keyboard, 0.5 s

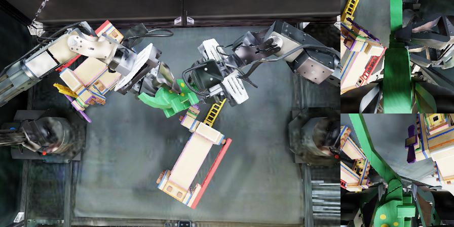R 34 559 114, -59 76 -27, 47 6 -88, 46. L -28 514 99, 78 52 -35, 61 -75 25, 34. Camera 862, -6 99 10, 100 6 0

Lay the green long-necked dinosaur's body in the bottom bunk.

R> d15 r20 w7 L> x34
